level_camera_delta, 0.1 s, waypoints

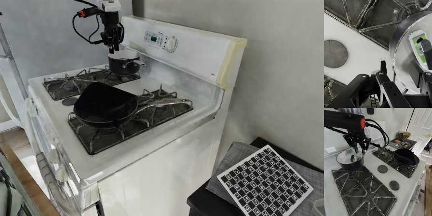R -214 242 895, 3 100 5, 32 -5 95, 40. Camera 409, 2 53 85, 100 -4 0

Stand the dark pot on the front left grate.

R498496500502501500499
